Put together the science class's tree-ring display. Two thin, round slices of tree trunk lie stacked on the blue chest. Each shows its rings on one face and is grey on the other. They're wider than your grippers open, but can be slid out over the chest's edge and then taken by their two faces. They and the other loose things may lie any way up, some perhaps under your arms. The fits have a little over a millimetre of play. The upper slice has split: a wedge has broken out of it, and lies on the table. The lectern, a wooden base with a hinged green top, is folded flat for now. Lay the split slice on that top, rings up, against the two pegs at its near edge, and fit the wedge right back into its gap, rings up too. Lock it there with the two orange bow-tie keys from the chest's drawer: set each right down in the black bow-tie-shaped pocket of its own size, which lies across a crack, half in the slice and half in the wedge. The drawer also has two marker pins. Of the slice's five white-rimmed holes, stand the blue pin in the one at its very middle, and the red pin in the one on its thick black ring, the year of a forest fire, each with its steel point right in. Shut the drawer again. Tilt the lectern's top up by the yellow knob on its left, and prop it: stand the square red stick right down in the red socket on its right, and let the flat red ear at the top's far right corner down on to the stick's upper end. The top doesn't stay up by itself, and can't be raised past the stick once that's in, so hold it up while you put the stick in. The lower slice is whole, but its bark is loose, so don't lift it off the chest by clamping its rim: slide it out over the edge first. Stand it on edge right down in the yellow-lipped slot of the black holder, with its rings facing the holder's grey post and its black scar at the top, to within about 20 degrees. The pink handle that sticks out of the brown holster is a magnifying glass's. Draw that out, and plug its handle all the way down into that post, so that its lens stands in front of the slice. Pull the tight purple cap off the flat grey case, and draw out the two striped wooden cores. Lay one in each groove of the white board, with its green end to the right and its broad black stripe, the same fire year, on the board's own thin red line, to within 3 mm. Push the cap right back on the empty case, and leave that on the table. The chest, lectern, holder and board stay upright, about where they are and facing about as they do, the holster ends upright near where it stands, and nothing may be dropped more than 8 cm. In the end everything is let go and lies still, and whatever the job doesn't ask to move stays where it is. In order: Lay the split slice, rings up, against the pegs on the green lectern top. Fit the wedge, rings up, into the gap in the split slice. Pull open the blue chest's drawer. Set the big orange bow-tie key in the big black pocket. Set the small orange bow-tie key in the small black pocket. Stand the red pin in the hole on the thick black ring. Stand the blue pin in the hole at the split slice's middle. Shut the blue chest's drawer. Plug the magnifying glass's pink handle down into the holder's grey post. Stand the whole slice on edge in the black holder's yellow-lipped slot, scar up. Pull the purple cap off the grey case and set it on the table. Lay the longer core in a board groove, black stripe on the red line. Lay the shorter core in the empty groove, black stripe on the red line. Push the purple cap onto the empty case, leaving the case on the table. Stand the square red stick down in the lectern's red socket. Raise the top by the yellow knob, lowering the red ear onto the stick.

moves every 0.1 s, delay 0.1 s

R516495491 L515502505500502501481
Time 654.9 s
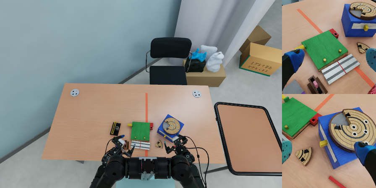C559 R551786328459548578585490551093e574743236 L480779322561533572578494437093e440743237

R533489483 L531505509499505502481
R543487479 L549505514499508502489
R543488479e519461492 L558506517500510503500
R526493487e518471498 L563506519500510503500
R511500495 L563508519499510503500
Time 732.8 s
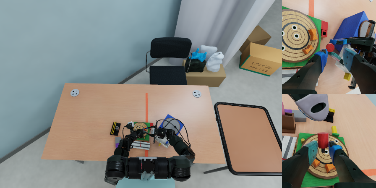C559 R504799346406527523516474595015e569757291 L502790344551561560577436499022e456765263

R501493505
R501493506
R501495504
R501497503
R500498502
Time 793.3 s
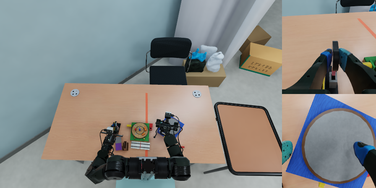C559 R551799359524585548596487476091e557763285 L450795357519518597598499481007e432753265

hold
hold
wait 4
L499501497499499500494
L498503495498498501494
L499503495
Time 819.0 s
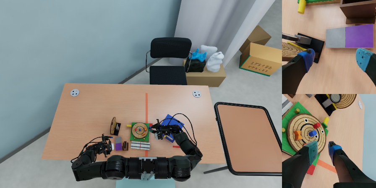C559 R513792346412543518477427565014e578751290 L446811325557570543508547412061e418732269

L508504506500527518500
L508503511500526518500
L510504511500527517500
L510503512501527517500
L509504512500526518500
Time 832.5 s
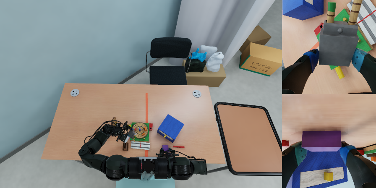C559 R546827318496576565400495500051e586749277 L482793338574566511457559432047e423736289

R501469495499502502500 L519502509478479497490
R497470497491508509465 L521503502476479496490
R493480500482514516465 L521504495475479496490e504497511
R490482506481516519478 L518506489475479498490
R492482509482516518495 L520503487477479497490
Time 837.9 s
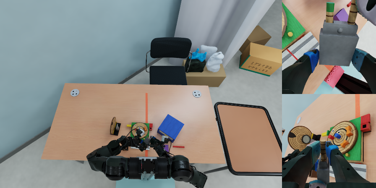C559 R517787331456532584571570510006e581752259 L509798319570571510560449438047e430749284

R500501500500500500494
R504495506
R508490512
R510488515 L497504495
R510488515 L493508490500501501490
R509489514e498501497 L491511487
R505493508e496502494 L494507491
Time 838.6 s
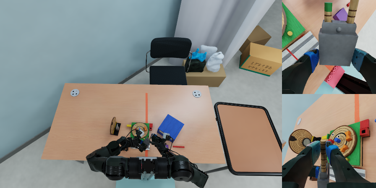C559 R519784335455532583570570510006e582751260 L508799318570570510560449438046e430749283

R503496504 L496505494
R501498501 L496505493e499501492
L495505493e499501492
L496504494
Re495502493 L496504494
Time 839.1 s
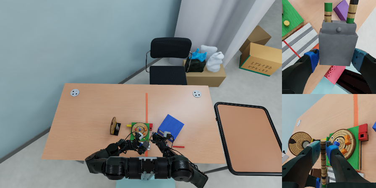C559 R520783337456532584571570510007e582751259 L507801314570571509560449438046e429749280

Re494503492 L497503495
L498502497
hold
hold
hold
R497503502500494494494 L486500494
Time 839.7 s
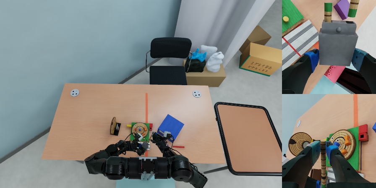C559 R521782337457532584571570510007e581752258 L506802313570571510560449438046e427747278

R494507505500489488494 L474499488
R487514503502483482494 L458502480
R481522498502478477494 L452500477
R476526494501476476494 L445502473
R476524496502476476494 L444502471
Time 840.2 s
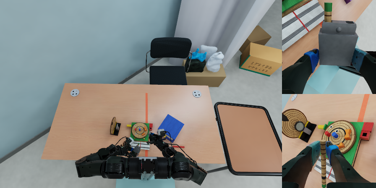C559 R513788336444544570580549534007e581753267 L489802304571570510559449437046e419734273

R476524496502476476494 L443503471
R475523496502476477494 L443504473498500502490
R475523496502476477494 L453503477497500502490
R475524496502476477494 L461503482498499502490
R476523497502475477494e473508529 L478502490
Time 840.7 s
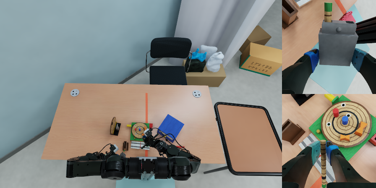C559 R500800332442567546571514570007e575756282 L464802293571570510559449437046e414717271

R476524497502475476494e468508527 L491503495
R476524497502476476494 L498501499
R476524496502476476494
R478523497503476476494
R478523498503476476494e450503511
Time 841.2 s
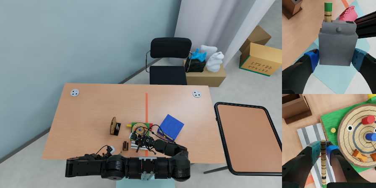C559 R488812329458587525533489594007e559758296 L460802291570570510560449438046e414715271

R485527498502484483494e458506498
R490532495499493491494
R502525496498497494494
R505511499499500497494
hold
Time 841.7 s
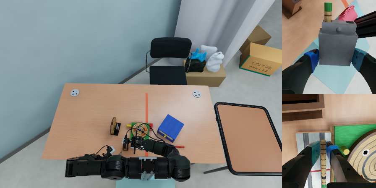C559 R482823328473594520508482598007e543759298 L460802291570570510560449438046e414715271

hold
hold
R500503500
R499505500
R500506500
R501506500e495505490
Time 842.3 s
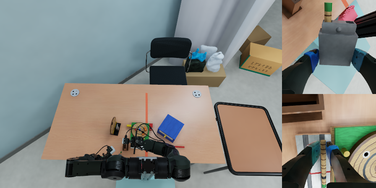C559 R482824328472594520509482598007e543759298 L460802291570570510560449438046e414715271

R501504499e496505490
R500502497
hold
hold
hold
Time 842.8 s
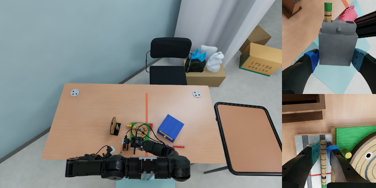C559 R482825328473594520509481598007e542760295 L460802291570570510560449438046e414715271

R500500500500501500514
R500500500500501500509
R500500499500500500505
hold
hold
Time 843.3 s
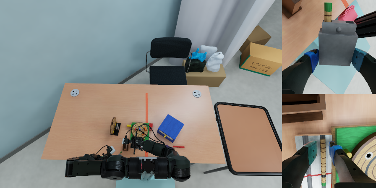C559 R482825328473594520509482598015e543760296 L460802291570570510560449438046e414715271

hold
R503484501
R507468502501499499500
R513463509509486502506
R520467515516475503506
R529473518519471501500e545489505
R527474517519470502500e544485505
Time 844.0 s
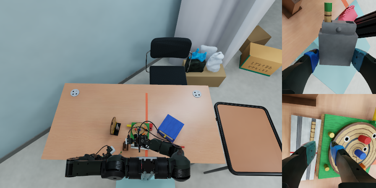C559 R489812332467591526487468594020e555757298 L460802291570570510560449438046e414716271

R526474513518470502500 L515498511
R529474513518470501500 L531496522502500500490
R528475505518470501500 L551492533503500498490
R529475501519471500500 L560490536503500498490
R528476492518471501500e536474486 L563489537503500497490
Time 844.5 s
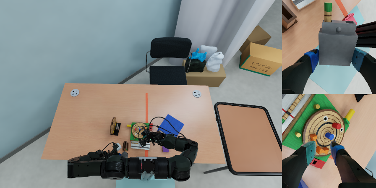C559 R502800337447579532446440559020e577746300 L472802297568573508561449439046e416722272

R527475489518471501500e533476480 L562489537502500497490
R528476486517472501500 L560491536
R527476485517472502500 L560491535502500499490
R517487490513478501500 L551492531
R507499495509484500500e503502491 L541493526e531532519
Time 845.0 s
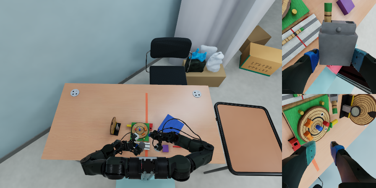C559 R515788332431568524431428505020e592733293 L502799313569571509560449438046e425744277

R500501498505491500500e499508494 L520498514e518518509
L507498507
L499499504
L500499503
L500498503
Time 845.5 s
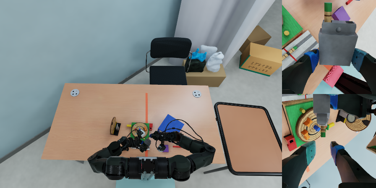C559 R516788331428567521431428493020e592733290 L510798317570571509559449438046e432751281

L500498503
L500499502
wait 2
R493507499498500500500
R488514498496501500500
R489513499
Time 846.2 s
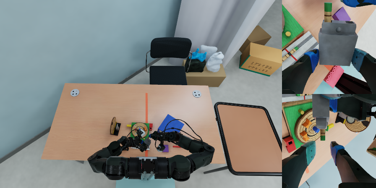C559 R514789331428566519432427493020e592734291 L510798318570571509560450437046e432751281

R494510500e493516495
R498505501e496512493
hold
R502501501500500500479
R502501500500500500479
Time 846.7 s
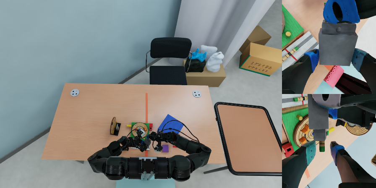C559 R511792331428567518431427495014e589739291 L510798318570571509560450437046e432751281

R501501500500501499492
R500500500500500500494
R501501500500500500494
R501500500500500500494
R504496506 L498503494
R505493510 L496505489
R507492512501501500494 L493507488500501500490
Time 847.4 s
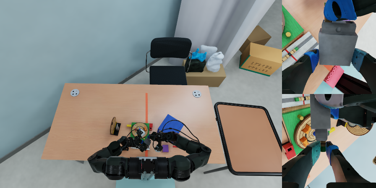C559 R512792331428567517431428495007e589739291 L510798318570570510560450437046e432751281

R507493512e500502496 L493508488498502502490
R508493515502502500494e500503496 L491510487497501503490
R507493514 L492510487497501502490
R504496507 L496506489
R504496506 L497505491
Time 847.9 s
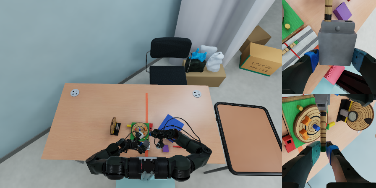C559 R514790335428567519431427495007e589739290 L507800315570571510560450437046e430750278

R504495507 L496506491
R504495507 L497505492
R503497504 L498503494
R502498503 L499502495
R501499502 L500501496
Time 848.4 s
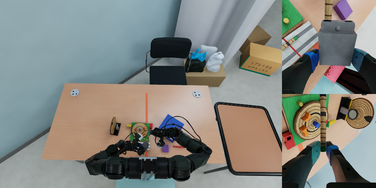C559 R515788337428567519431428495007e589739291 L506801313570571510560450437046e429749277

L500501496
L500501497
L500501497
L501500497
L500500498
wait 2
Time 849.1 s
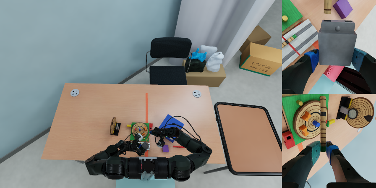C559 R515788337428567519431427495007e589739291 L506802312570571509560450438046e428748277

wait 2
R500503500495506500494 L486500501
R500506500490511500494 L472500503
R496514493484518500494 L454501503
R490520485479523500494 L445500504
R488523480476523501494 L449501503
R488522480477523501494 L460501502
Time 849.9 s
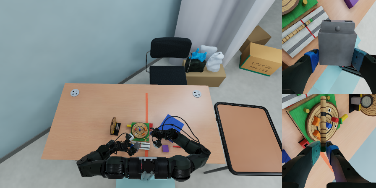C559 R515794336435573522435432534007e587743289 L488801312570571508559449437046e421738274

R491524482477524500494 L481500502
R490524481476524500494 L493500501
R490524482477524500494e486515494
R492525483477524499494e486513496
R493526482477524499494
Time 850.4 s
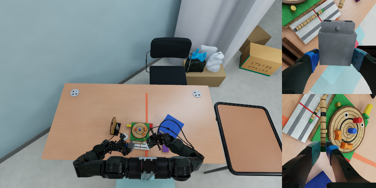C559 R511805329444581518463456582006e580752284 L480802312569571508559450437046e418733273

R491525482477524500494
R491524483477525500494
R491523483477524500494e484510497
R493527486484516500494e491504505
R498532491491508498494
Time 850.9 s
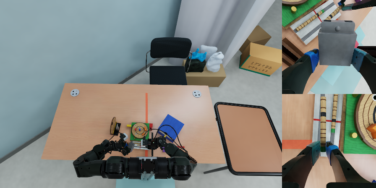C559 R507818320449586508504494600007e571759280 L480802312570571509559450437046e418733273

R498520494496503499494
R498507497
R498501498
R497500498
R497500498
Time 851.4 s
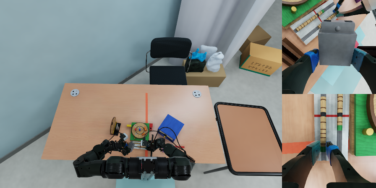C559 R508824319450587505510499600007e569760281 L480802312570571509559450437046e418733273

R497500498
R498501498
hold
hold
hold
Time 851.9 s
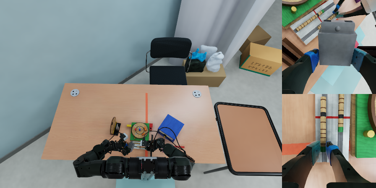C559 R507824319450587505509499600007e569760282 L480802312570571509559450437046e418733273

hold
R501502500
R501504501
R501505501
R500504500e504495511
R500502501e505495511
R503501501
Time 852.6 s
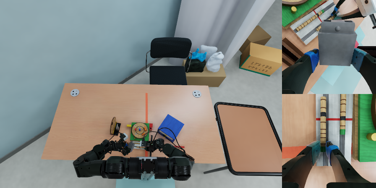C559 R506826318449586505509499600007e569760283 L480802312570571509559450437046e418733273

R505501501
R503500501
R502500501
hold
hold
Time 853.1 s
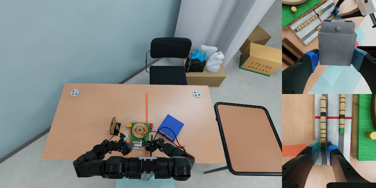C559 R507826319450587505508499600007e570759284 L480802312570571509559450437046e418733273

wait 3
R501500500
R501499499
hold
Re502498504
R498499499e502498504
hold
hold
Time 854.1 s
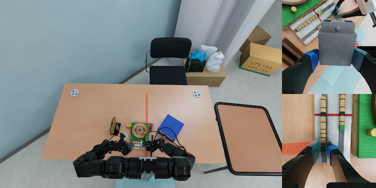C559 R507826319451587505509499600007e570758285 L480802312570571509559450437046e418733273

hold
hold
hold
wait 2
R500500500500499500514
R500500500500499500509
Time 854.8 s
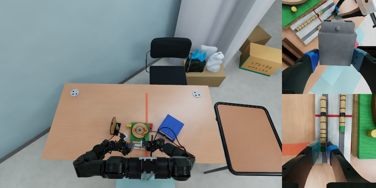C559 R507826319450587505509499600008e570758285 L480802312570571509559450437046e418733273

R501500500500500500505
hold
hold
hold
R503486500
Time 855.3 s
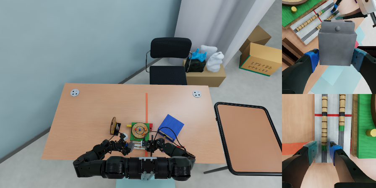C559 R507826319451587505508499600015e571758285 L480802312570571509559450437046e418733273

R506472499499502501500
R516475501503514503540
R523486500506525505540
R530496495506530505533
R528498494506530506514
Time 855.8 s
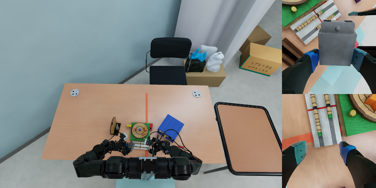C559 R515817320449583522533495594052e579754277 L480802312570571509559450437046e418733273

R528499495505531505505
R530500495505532505500
R529501495505531506500
R530502494504531505500
R530502494505532505500
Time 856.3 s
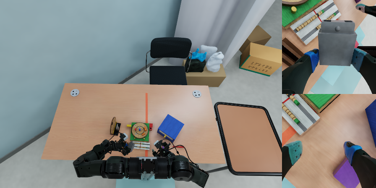C559 R529816319463574556579493561061e583750261 L480802312570571509559450437046e418733273

R530502494505532505500
R530503493504532505500
R532503495505532505500
R524510499504525504500e472508477
R517517502502517502500e471512486
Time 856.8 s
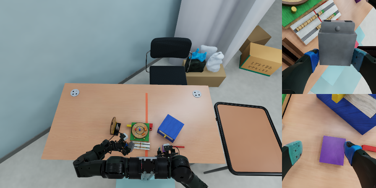C559 R544816318493564576600499510061e577750248 L480802312570571509559450437046e418733273

R509512501501509501500
R505506499500503500500
R502502500
R500501499
hold
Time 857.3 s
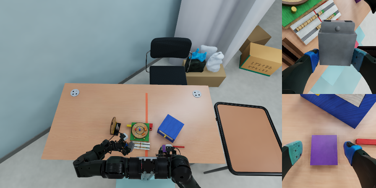C559 R547820319501563578600501499061e571753245 L480802312570571509559450437046e418733273

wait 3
R500503498499500498500
R500506496
R500510499
R499511501
R498509504
R498508504e491505501
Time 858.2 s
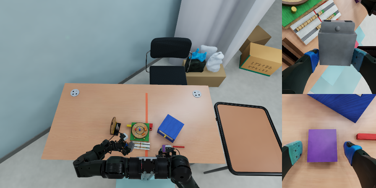C559 R547824318503564577600499498061e569754245 L480802312570571509559450437046e418733273

R498508503e491505500
R500505502
R501505503
R500505505
R500504503
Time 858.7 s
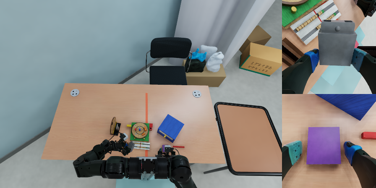C559 R547827318502564576600499498061e566756246 L480802312570571509559450437046e418733273

R500502502
hold
R499499502501499500460
R499499502501499500460
R500499502500499500460
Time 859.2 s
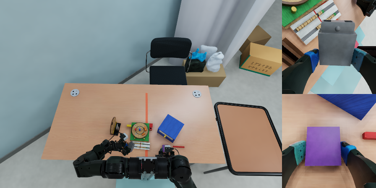C559 R547828318502564577600499498047e565757247 L480802312570571509559450437046e418733273

R500500501500499500460
R499499501500500500460
R500499501500500500460
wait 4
R499485499 L504498505509502499490
R499470498499500501490 L509496509518504498490
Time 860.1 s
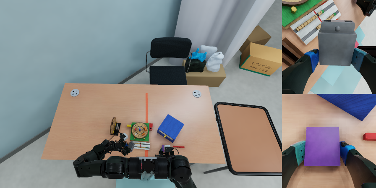C559 R546827319502564576600499498045e566756247 L480802313570571510559451436046e418733273

R484462499494500515490 L512494512525506496490
R471462500489501527490 L514493516530506496490
R464459503488501531490 L514493516531506496490
R464459503487501532490 L514493516531506495490
R464458504488502532490e496501498 L512493517531506495490
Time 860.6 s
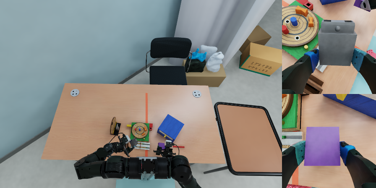C559 R535810318478574564594534493045e572752244 L487798320577554534548487413046e420736271

R465458506489502532490e491506500 L512493518531506496490
R464459505488503532490 L512493517532506496490
R466459505488502531490 L512494517532506496490
R466459505487502532490 L512494518532506496490
R467460505487503532490 L512494519532506496490
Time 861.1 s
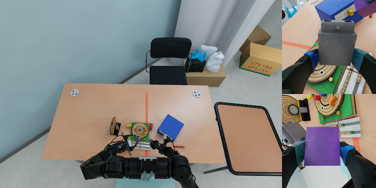C559 R516790319438563547560576476045e568754245 L493793328585523547538536415046e426746271

R472472510490503525490e464517507 L511494518532506496490
R477483514492502519490e461517511 L511494518532506497490e528524515
R489493511495502510490 L511494519532506497490e531523520
R498499505498501503490 L510492522533505495490
Re486501498 L508492514526503497490
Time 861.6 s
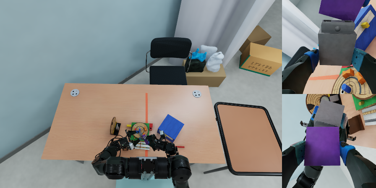C559 R505780323421546541532588464045e556761249 L500790336592489538533576444046e438757278

R499501498e484501497 L509492505519501499490
L506494500510502499490
L502499501
L500498502
hold
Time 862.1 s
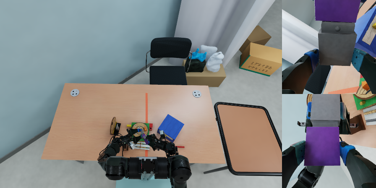C559 R505779323421545541531588463045e553761249 L503787338592479532534586461046e445760284

hold
hold
hold
hold
hold
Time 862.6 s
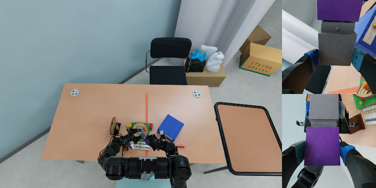C559 R505779323421545541531588463045e552761249 L502787338592478532534586461046e445760284

hold
R498500498499499499490
R497500495498498498490
R497499496
R498498499
hold
